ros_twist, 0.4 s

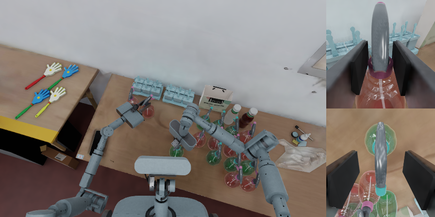R 424 -91 188, 0 1 -100, 73 68 0, 55. L 687 105 143, 70 -70 -16, -71 -71 1, 29. Camera 74 8 1336, 44 0 -90, 3 -100 2

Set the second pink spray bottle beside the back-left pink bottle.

right_twist: {linear: {x: -0.004, y: 0.000, z: -0.004}, angular: {x: 0.01, y: -0.01, z: 0.01}}
right_gripper: {position: 0.050}
left_twist: {linear: {x: 0.000, y: 0.000, z: 0.000}, angular: {x: 0.00, y: 0.00, z: 0.00}}
left_gripper: {position: 0.000}
